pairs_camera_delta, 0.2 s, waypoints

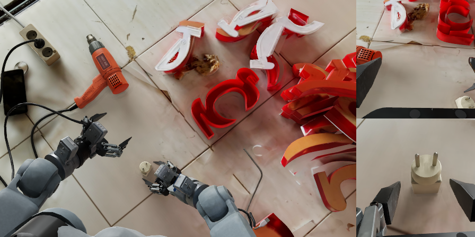R -91 171 1413, -65 -21 73, 53 -81 24, 63. L -169 19 1260, 56 -43 71, 72 67 -17, 101. Camera 1451, 0 -27 -96

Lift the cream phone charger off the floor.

R: position x=-4 y=-4 z=+9 rotation rx=+0.2 ry=+0.0 rz=+0.0 grip=-6
